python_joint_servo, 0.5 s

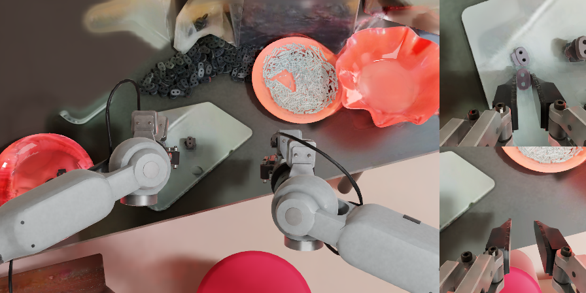R joints 14 35 -64 112 128 -17 64, 529 -189 127, 49 -2 -87, -4 -100 0, 26. L joints -10 -65 64 -83 -131 25 -61, 577 43 35, 34 -4 -94, -9 -100 1, 13. Camera 147 -53 1376, 31 -2 -95, -5 -100 0
right.servo_j([0.252, 0.604, -1.112, 1.963, 2.240, -0.297, 1.121])
right.gripper.move(0.026)
left.servo_j([-0.175, -1.135, 1.124, -1.454, -2.287, 0.435, -1.058])
left.gripper.move(0.013)

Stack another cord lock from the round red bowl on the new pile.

left.servo_j([-0.179, -1.163, 1.123, -1.393, -2.279, 0.460, -1.031])
left.gripper.move(0.008)
